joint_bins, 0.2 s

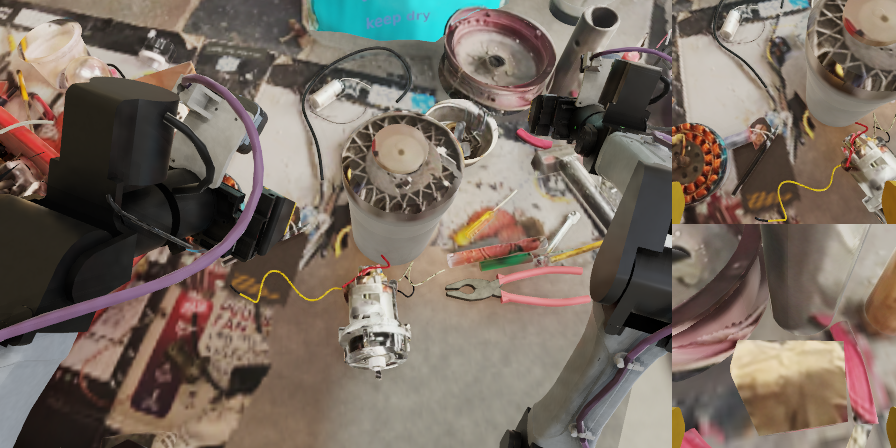R joints -21 120 79 2 -8 -7, 530 -405 73, 76 -13 -63, -17 -99 0, 86. L joints -25 69 85 -61 6 6, 275 83 319, 60 -39 -70, -55 -84 0, 84. Camera -5 -9 784, 44 -1 -90, -5 -100 -2

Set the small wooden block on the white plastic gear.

128 128 128 128 128 128 237 128 128 128 128 128 128 231
